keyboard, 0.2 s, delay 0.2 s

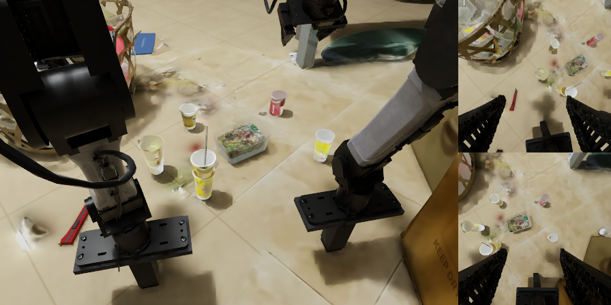R 161 271 660, -8 87 48, 98 -2 21, 82. L -276 290 559, 3 86 51, 100 -6 5, 94. Camera 679, 0 69 73, 100 0 0

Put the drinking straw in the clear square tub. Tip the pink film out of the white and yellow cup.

R> a23 f17 s3 i2 e1 x9 L> d1 f25 w4 i3 e4 l1
